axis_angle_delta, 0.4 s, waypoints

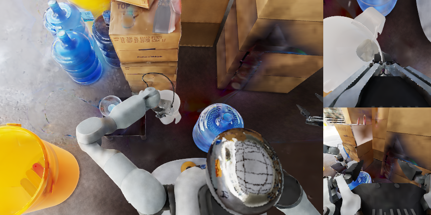R 299 -443 735, 89 38 -27, 40 -92 3, 92. L 445 103 259, -3 -25 -97, -92 38 -7, 5. Camera 33 169 1514, 35 -4 -94, -10 -99 0

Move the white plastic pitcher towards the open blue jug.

left position: 0.6 -0.5 1.0; rotation: -0.91 -0.41 0.06 1.4; gripper: 0.0
